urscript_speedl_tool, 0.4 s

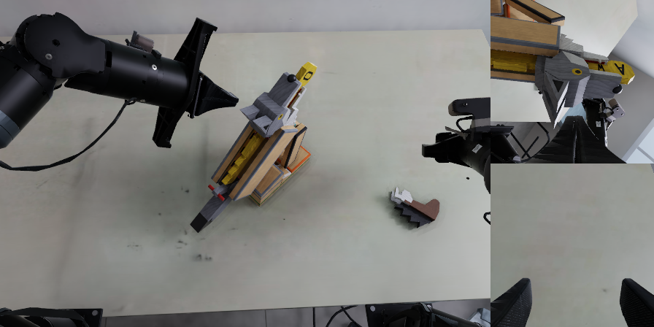R 424 577 336, 24 72 65, 96 -26 -7, 64. L -18 398 294, 75 62 24, 40 -71 59, 0. Camera 717, 2 90 44, 100 -2 0

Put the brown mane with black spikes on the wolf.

speedl(in_tool([-0.055, 0.021, 0.004, -0.01, -0.28, 0.64]), a=5) # right
rq_move(86) # right
speedl(in_tool([0.000, 0.000, 0.000, 0.00, 0.00, 0.00]), a=5) # left
rq_move(255) # left
